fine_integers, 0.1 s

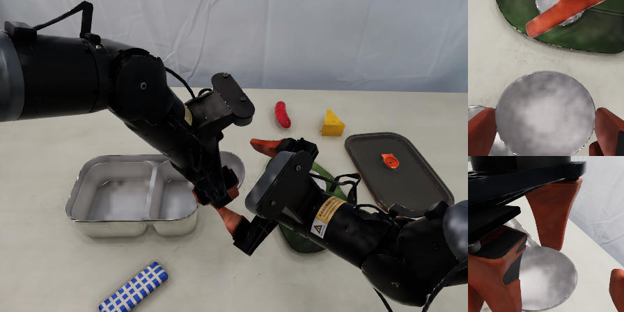R 290 -17 153, 67 71 -21, 72 -56 40, 97. L 302 14 145, 31 -35 -88, -88 -46 -12, 78. Camera -7 -6 485, 71 -1 -70, 1 -100 2
28975,-1742,15307,-18505,-13143,-18009,9654,30209,1380,14549,24760,-15500,6905,7769

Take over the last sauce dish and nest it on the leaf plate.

30343,-353,14842,-18591,-13164,-17938,9646,30514,996,15475,24650,-15423,7208,6492
